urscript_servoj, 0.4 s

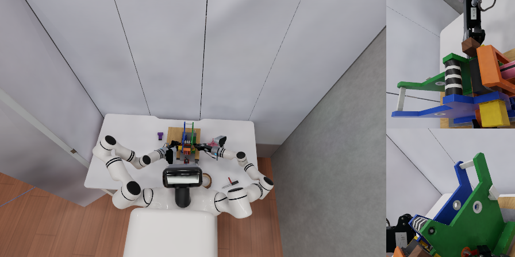R joints 25 88 55 73 -45 36 -55, 404 -34 187, 38 85 -36, 60 -53 -60, 0. L joints -65 -64 2 -120 19 43 128, 388 72 204, 61 -49 -62, -71 1 -71, 15. Camera -178 -48 1465, 48 2 -88, 6 -100 0
servoj([0.4350, 1.5444, 0.9564, 1.2710, -0.7900, 0.6220, -0.9661]) # right
rq_move(255) # right
servoj([-1.1404, -1.1173, 0.0395, -2.0888, 0.3271, 0.7494, 2.2304]) # left
rq_move(186) # left

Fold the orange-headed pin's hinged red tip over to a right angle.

servoj([0.4371, 1.5466, 0.9567, 1.2654, -0.7915, 0.6218, -0.9671]) # right
rq_move(200) # left
